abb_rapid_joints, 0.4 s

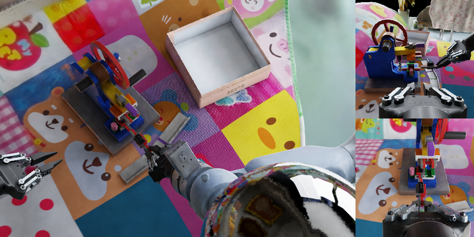R joints -29 57 -46 127 82 -24 80, 386 11 81, 67 21 -71, 30 -95 1, 10. L joints 8 -7 44 -103 -55 -1 47, 415 197 170, 24 -82 -53, -96 -28 0, 19. Camera 33 93 1113, 35 -15 -92, -40 -92 0
T_ROB_R: MoveAbsJ [-28.9,56.6,-46.5,127.3,81.6,-24.0,79.8], vmax, fine, tool0;
T_ROB_R: g_MoveTo 10.0;
T_ROB_L: MoveAbsJ [7.7,-6.9,43.9,-102.8,-55.1,-0.7,47.5], vmax, fine, tool0;
T_ROB_L: g_MoveTo 18.9;

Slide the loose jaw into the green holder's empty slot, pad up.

T_ROB_R: MoveAbsJ [-27.7,51.6,-46.0,127.8,81.3,-22.9,74.6], vmax, fine, tool0;
T_ROB_R: g_MoveTo 0.0;
T_ROB_L: g_MoveTo 19.1;
